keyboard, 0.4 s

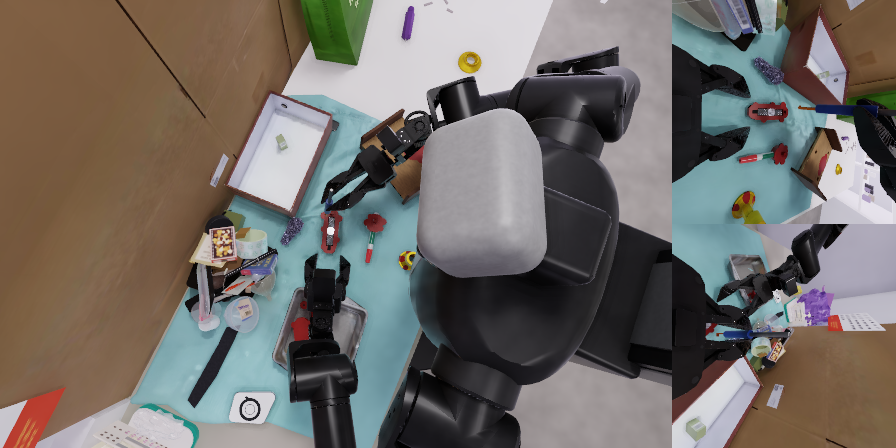R -18 861 199, -78 35 -53, -56 0 83, 16. L -19 1023 94, 6 67 74, 100 0 -7, 56. Camera 1059, 0 98 18, 100 0 0

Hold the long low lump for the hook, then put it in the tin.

R> x16 L> f23 w25
